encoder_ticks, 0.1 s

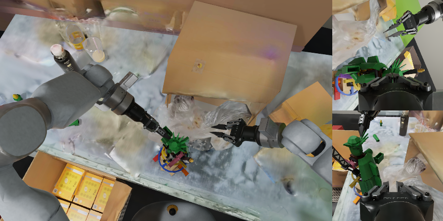R joints 5 8 -54 122 58 -26 -33, 398 -140 263, 30 70 -65, 93 -37 3, 17. L joints -62 -71 137 -91 -124 27 70, 366 20 314, -42 -70 -58, -57 -29 77, 3. Camera 151 36 1158, 34 -1 -94, -4 -100 0
2102,2139,1436,3431,2705,1754,1673,17,1347,1237,3602,1018,643,2351,2848,3

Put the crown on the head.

2102,2139,1436,3431,2705,1754,1673,18,1346,1239,3603,1014,644,2349,2848,0
